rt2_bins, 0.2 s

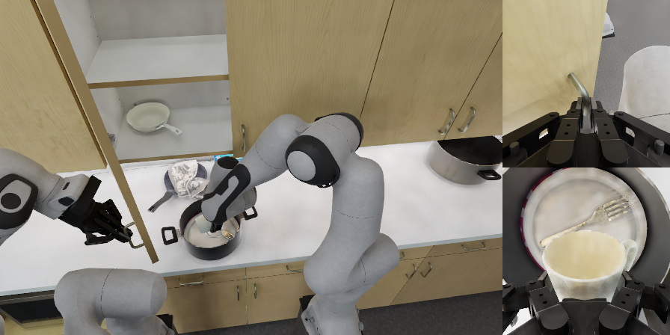R 366 73 130, 4 26 -97, -96 -26 -11, 72. L 123 272 447, -12 -63 -77, -98 18 0, 8. Camera -373 10 1149, 70 -9 -71, -13 -99 0

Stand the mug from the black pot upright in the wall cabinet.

0 128 129 128 128 128 128 160 128 128 128 128 128 128 255
